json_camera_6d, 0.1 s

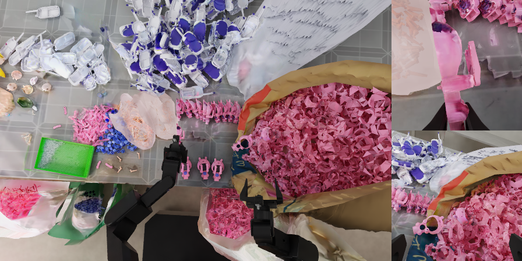R 236 185 1155, 5 -91 41, 96 -6 -27, 99. L -75 63 1453, 14 -52 84, 99 14 -8, 16. Camera 1509, 0 -13 -99
{"right": {"position": [0.236, 0.185, 1.155], "rotation": [-0.274, -0.404, -0.872, 0.960, -0.064, -0.272], "gripper": 0.099}, "left": {"position": [-0.075, 0.063, 1.453], "rotation": [0.073, -0.844, -0.531, 0.987, 0.139, -0.084], "gripper": 0.016}}

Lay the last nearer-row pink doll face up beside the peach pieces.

{"right": {"position": [0.236, 0.185, 1.155], "rotation": [-0.274, -0.404, -0.872, 0.960, -0.064, -0.272], "gripper": 0.099}, "left": {"position": [-0.098, 0.083, 1.431], "rotation": [-0.052, -0.863, -0.502, 0.968, 0.079, -0.236], "gripper": 0.012}}
